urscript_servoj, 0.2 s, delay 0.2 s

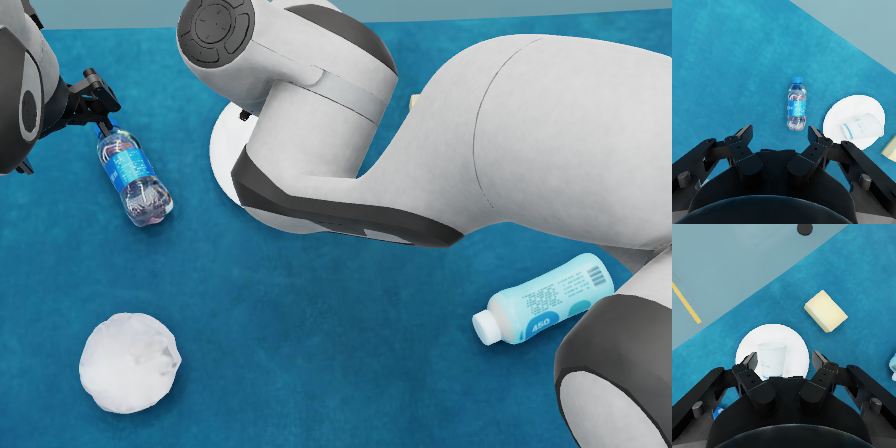R joints 2 22 27 -117 -42 136 54, 567 -7 143, 25 -22 -94, -66 -75 1, 84. L joints 27 4 -25 -131 3 136 -69, 524 267 186, 1 1 -100, 40 -92 0, 85. Camera 130 8 995, 32 -3 -95, -10 -99 0
servoj([0.0395, 0.3919, 0.4670, -2.0344, -0.7401, 2.3708, 0.9424]) # right
rq_move(2) # right
servoj([0.4694, 0.0761, -0.4402, -2.2893, 0.0564, 2.3654, -1.2080]) # left
rq_move(1) # left

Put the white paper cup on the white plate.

servoj([-0.0391, 0.2130, 0.4977, -2.1800, -0.6289, 2.3995, 0.8348]) # right
rq_move(3) # right
